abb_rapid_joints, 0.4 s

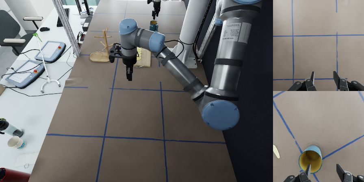R joints 27 -120 132 -62 108 100, 229 -484 133, -1 0 -100, -50 -86 0, 72. L joints -76 -95 -129 -61 -134 -20, 436 547 344, 0 0 -100, -2 -100 0, 56. Camera 379 1117 999, 2 -58 -82, -100 -4 0
T_ROB_R: MoveAbsJ [27.3,-120.0,131.7,-61.7,108.0,100.1], vmax, fine, tool0;
T_ROB_R: g_MoveTo 71.8;
T_ROB_L: MoveAbsJ [-75.9,-95.3,-129.4,-61.3,-134.1,-20.1], vmax, fine, tool0;
T_ROB_L: g_MoveTo 55.5;

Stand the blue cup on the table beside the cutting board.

T_ROB_R: MoveAbsJ [26.5,-118.5,129.8,-61.0,107.4,100.8], vmax, fine, tool0;
T_ROB_R: g_MoveTo 36.0;
T_ROB_L: g_MoveTo 55.8;
